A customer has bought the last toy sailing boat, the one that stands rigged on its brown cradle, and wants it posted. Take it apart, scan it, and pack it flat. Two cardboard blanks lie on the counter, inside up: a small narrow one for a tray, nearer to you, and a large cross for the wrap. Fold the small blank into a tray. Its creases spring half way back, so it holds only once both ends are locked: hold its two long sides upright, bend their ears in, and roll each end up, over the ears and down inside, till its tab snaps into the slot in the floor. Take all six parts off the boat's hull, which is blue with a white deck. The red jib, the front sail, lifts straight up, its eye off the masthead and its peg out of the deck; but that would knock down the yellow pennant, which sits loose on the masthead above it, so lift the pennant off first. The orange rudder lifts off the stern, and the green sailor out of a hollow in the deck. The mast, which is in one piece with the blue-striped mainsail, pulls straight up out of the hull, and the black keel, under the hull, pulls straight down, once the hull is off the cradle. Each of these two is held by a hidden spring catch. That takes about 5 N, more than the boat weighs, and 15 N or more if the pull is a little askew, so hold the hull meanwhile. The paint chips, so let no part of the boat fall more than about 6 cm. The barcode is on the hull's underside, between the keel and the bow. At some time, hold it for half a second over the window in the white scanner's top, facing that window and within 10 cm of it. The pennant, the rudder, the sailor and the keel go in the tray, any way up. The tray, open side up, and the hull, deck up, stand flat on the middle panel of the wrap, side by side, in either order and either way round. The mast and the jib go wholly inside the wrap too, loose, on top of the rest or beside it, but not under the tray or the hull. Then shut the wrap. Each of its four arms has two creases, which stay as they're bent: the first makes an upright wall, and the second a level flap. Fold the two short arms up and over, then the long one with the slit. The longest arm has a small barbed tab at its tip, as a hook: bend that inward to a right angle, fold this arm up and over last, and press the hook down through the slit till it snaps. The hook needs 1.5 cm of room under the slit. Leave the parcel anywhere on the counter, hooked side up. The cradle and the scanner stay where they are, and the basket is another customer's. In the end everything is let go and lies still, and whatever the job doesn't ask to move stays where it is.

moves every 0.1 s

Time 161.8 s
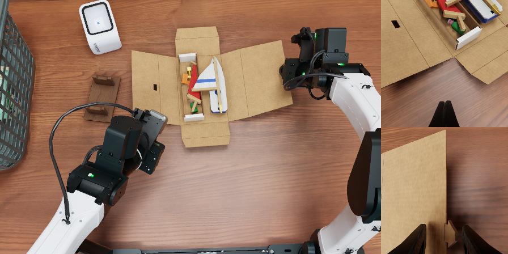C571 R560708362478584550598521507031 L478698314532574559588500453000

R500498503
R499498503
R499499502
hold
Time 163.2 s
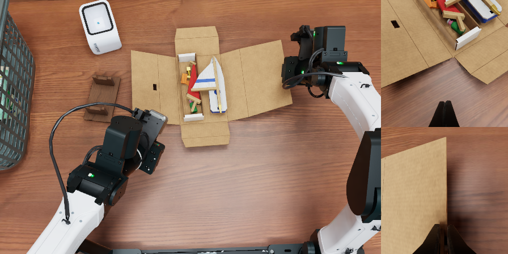C571 R560707364482584551598516507007 L478698314532574559588500453000

R501499486501505468494
R505499477500509465495
R512500460499515469500
R518500447498521473500
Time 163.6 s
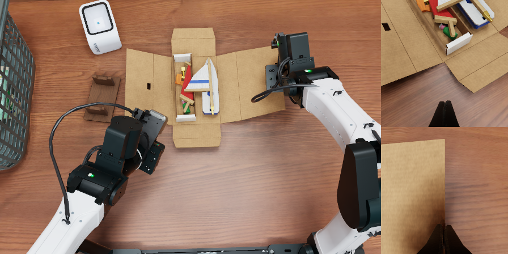C571 R557707360508585553599489503003 L478698314532574559588500453000

R520499434497527478500
R522498429498532480498
R520498428499534483498
R516497431501535485498
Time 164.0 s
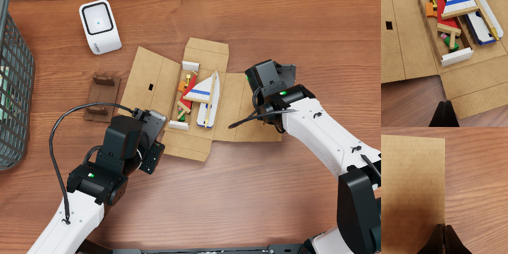C571 R558708336540584538592466480003 L478698314532574559588500453000

R511496439503534487498
R508495446505533488498
R506496459505528489498
R502499471504524491498
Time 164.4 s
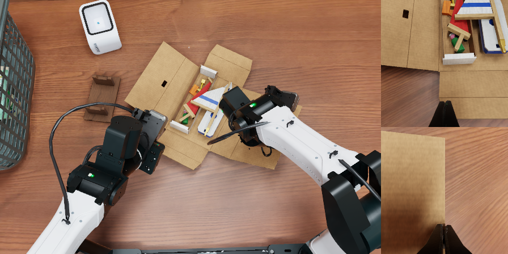C571 R558707318559578521578452459003 L478698314532574559588500453000

R502499485505517494498
R504499493505511497498
R506499497504507498498
R507498498502504498498
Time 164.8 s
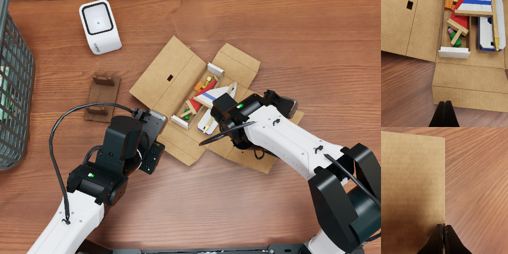C571 R557707315563576518573452451003 L478698314532574559588500453000

R506498498502503498498
R506498498502503498498
R506498499502502498498
R506498500502502498498
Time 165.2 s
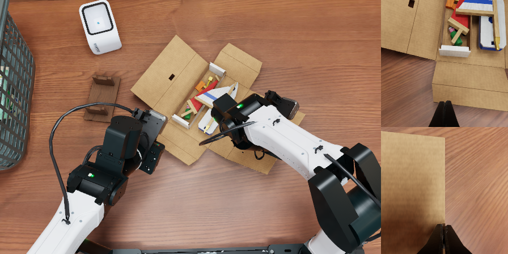C571 R557707315563576517572452450003 L478698314532574559588500453000

R505498500
R505498501
R505498501
R504498501
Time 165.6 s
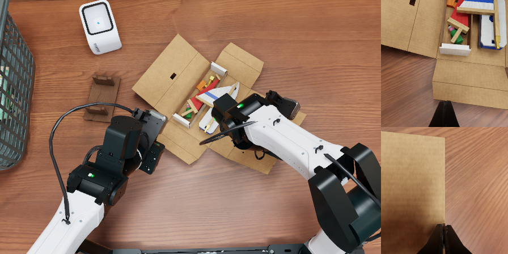C571 R558707315563575517571452449003 L478698314532574559588500453000

R504498501
R502499500
hold
hold
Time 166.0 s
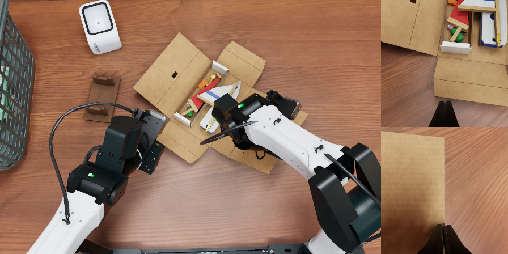C571 R558707315564575517570451448003 L478698314532574559588500453000

hold
hold
hold
R500500500499499500522
R500500500499499500522
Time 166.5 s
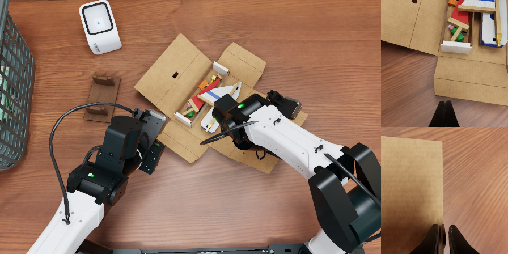C571 R559706315566573518569451447016 L478698314532574559588500453000

R499501499499499501514
R497502498498499502500
R496502498498500502500
R496502498498500503500
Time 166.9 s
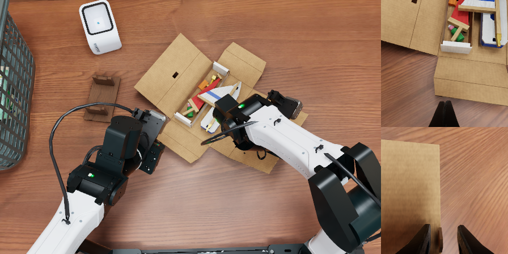C571 R559706315566573518569450447023 L478698314532574559588500453000

R496502499498500503500
R496501499
R497500500
R497500501
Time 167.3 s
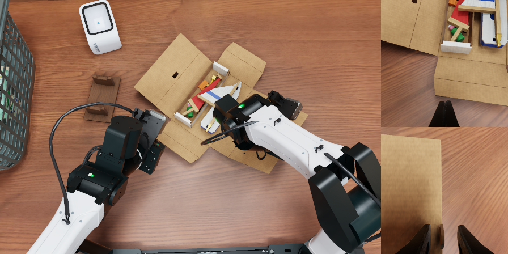C571 R559707315565574517570451448023 L478698314532574559588500453000

R498499501
R498499501
R498499502
R499499502
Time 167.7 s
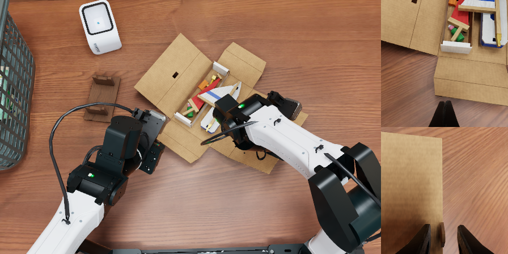C571 R559707314565574517570451448023 L478698314532574559588500453000

R499498502
R499498502
R500499501
R500499501
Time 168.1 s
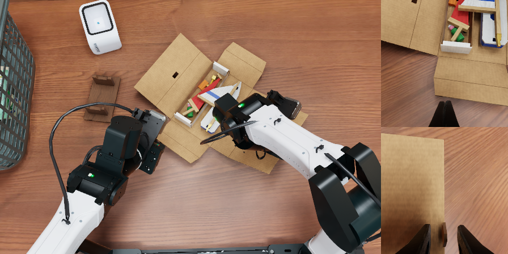C571 R558707315564575517570451448023 L478698314532574559588500453000

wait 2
R496494499 L505516481500506500500
R492489497 L511533462500513500500
R485477499501497501500 L511540463498513500500
R479468501503495504500 L513535474498512500500
